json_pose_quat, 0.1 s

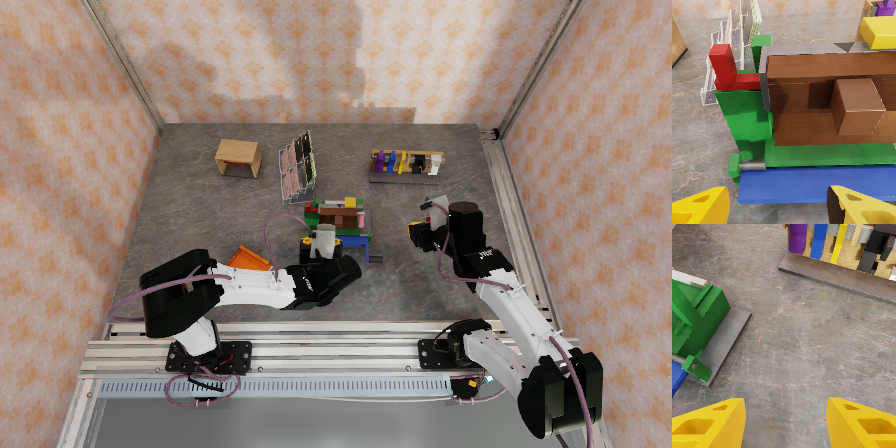R 287 -221 158, 74 29 -61, 35 -94 -1, 41. L 258 34 121, 92 0 -40, -2 -100 -5, 48. Camera -164 10 953, 49 -1 -87, -1 -100 1
{"right": {"position": [0.287, -0.221, 0.158], "rotation": [0.084, -0.884, -0.158, -0.433], "gripper": 0.041}, "left": {"position": [0.258, 0.034, 0.121], "rotation": [0.013, -0.835, 0.023, -0.550], "gripper": 0.048}}

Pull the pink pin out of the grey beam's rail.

{"right": {"position": [0.287, -0.214, 0.178], "rotation": [0.089, -0.873, -0.175, -0.447], "gripper": 0.040}, "left": {"position": [0.247, -0.015, 0.133], "rotation": [0.026, -0.823, 0.019, -0.567], "gripper": 0.042}}
